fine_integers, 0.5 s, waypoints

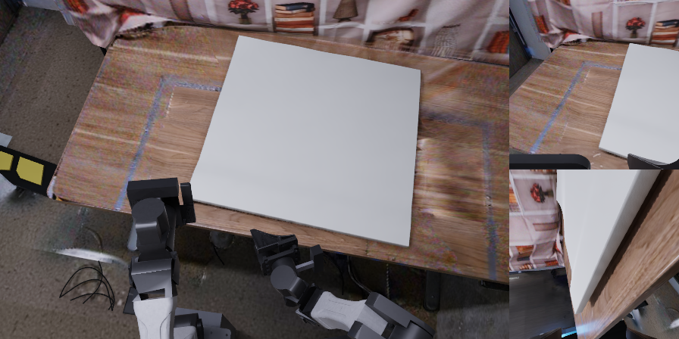R 258 117 64, 85 41 -34, -30 -17 -94, 73. L 277 318 263, 86 21 -46, 23 -97 -2, 74. Camera -4 84 1139, 40 5 -92, 13 -99 0
25813,11664,6389,-17002,10434,-7607,7282,27745,31758,26299,-25591,-2770,-15521,7400

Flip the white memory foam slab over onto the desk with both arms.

26266,11240,9642,-16276,10493,-7942,7361,27358,32071,25542,-25780,-3297,-15213,7395
